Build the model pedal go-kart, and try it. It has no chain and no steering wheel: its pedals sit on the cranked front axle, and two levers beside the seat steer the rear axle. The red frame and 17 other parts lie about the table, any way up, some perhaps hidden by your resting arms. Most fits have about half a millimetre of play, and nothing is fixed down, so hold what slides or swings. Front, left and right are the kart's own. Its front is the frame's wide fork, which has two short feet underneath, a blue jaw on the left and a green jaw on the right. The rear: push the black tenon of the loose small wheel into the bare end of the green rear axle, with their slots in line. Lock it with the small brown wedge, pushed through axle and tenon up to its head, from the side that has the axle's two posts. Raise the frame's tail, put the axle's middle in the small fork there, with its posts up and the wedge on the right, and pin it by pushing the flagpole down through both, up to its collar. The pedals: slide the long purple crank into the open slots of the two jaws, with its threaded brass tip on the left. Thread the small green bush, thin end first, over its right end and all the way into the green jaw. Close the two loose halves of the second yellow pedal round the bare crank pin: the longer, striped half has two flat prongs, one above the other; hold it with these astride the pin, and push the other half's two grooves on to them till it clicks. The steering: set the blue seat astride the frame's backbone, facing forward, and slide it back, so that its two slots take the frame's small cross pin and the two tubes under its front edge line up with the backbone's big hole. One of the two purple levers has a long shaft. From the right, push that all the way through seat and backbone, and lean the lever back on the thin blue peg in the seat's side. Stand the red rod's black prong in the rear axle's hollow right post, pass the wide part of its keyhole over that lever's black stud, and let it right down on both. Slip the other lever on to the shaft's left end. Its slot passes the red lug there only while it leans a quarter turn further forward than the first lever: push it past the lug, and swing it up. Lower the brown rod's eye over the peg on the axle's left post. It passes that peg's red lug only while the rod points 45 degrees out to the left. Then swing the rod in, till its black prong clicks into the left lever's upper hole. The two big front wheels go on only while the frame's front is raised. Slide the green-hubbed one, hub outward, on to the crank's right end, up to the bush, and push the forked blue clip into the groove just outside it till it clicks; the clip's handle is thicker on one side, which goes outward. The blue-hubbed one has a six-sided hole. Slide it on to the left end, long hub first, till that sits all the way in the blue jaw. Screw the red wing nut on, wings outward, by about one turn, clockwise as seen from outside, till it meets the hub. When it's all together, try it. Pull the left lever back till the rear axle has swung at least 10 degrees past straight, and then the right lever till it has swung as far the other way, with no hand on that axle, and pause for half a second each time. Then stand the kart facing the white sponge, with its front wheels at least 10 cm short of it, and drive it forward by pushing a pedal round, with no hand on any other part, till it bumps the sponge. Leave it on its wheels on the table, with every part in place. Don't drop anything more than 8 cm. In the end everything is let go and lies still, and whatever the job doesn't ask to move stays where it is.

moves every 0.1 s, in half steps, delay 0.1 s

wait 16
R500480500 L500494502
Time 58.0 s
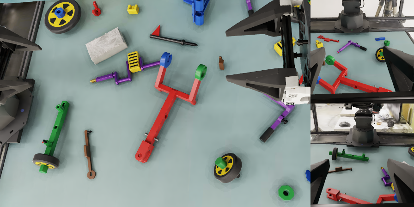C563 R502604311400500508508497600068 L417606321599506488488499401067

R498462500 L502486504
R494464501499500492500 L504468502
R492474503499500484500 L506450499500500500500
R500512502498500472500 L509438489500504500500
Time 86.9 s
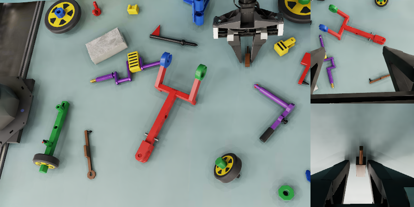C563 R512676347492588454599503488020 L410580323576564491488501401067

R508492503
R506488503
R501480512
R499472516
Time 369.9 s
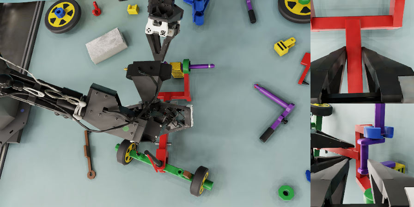C563 R462655343465564431506575566021 L463672318505588547599501489016

R503498510
hold
hold
hold
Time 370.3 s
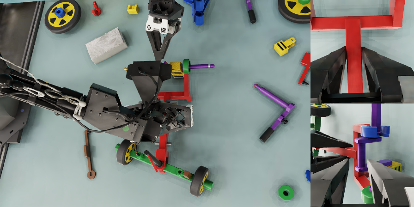C563 R463654344465564432507574567021 L463672318505588547599501489016

L500500500500500500514
L500500500500500500512
L500496498500500500508
L502490496
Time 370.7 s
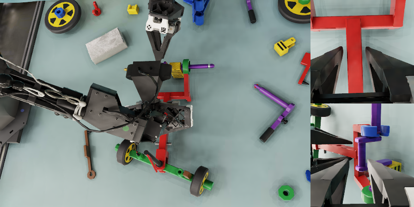C563 R463654344465564432507574567021 L463672318504588547599501490026

L501484494
L505480492
L509470485
L508460479499502494500
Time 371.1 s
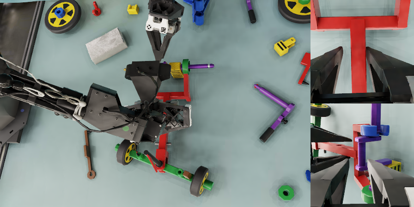C563 R463654344465564432507574567021 L461671318502588548600503491026

L510454475499502494500
L512448473499504492500
L512456479499504492500
L511468487497502494500
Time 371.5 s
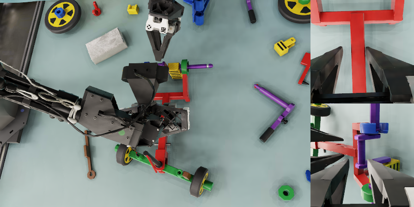C563 R463654344465564432507574567021 L461668316502588548599504490026

L513474493497502494500
L514476495497502494500
L514476495497502492500
L513476493499502492500
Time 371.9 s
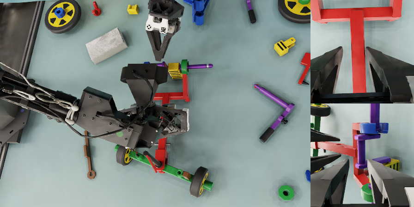C563 R463654344465564432507574567021 L461667315501588548599504490026

L512478495499502494500
L512478495499502494500
L514478495499502494500
L514478495499502494500
L514480495499502492500
L514480495499502492500
L512480495497502494500
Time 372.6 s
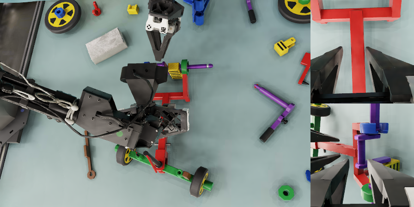C563 R463654344465564432507574567021 L461667315502588548599503490026

L512480495499502494500
L512480495499502494500
L512480495499502494500
L512480495499502494500
R507488511 L512480495499502494500
R514476523500498502500 L512480495499502494500
R519468514503492512500 L510482495499502494500
R520464498508486523500 L510482495499502494500
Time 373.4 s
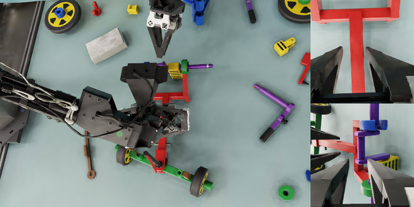C563 R464652346465564432505574567021 L461666315502588548599503490026

R520468474509478531500 L510484495
R520474458509476533500 L508484495
R522480452509476533509 L508484495
R522482448509476533509 L510484495497502494500
